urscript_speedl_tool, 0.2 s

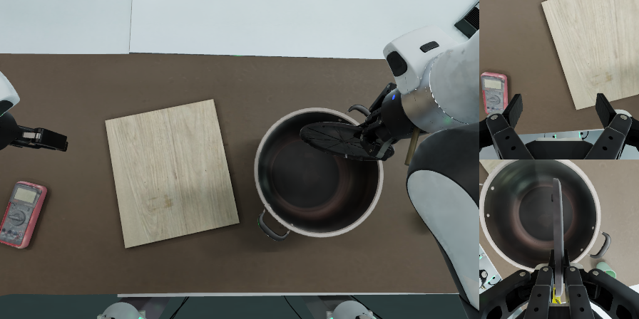R 242 475 111, -4 100 -1, 34 2 94, 11. L -395 541 96, -1 100 -4, 100 0 -10, 87. Camera 879, 2 99 12, 100 -2 0

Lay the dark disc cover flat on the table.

speedl(in_tool([-0.002, 0.000, 0.002, 0.00, -0.01, -0.01]), a=5) # right
rq_move(255) # right
speedl(in_tool([0.000, 0.000, 0.000, 0.00, 0.00, 0.00]), a=5) # left
rq_move(2) # left
